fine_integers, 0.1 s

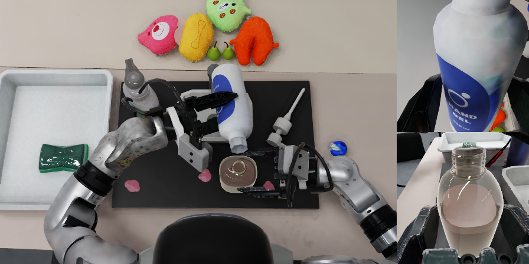R 194 -44 77, 3 97 -23, 100 -3 -1, 55. L 290 -21 156, 34 -94 -9, -28 -1 -96, 55. Camera 3 3 849, 33 4 -94, 2 -100 -4
19439,-4403,7660,-14092,-13554,-10966,5477,28984,-2129,15576,-6953,21730,-20903,5458

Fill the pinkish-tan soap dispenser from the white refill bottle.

19439,-4404,7658,-14093,-13553,-10965,3889,28676,-2713,15908,-6547,21688,-20909,3805
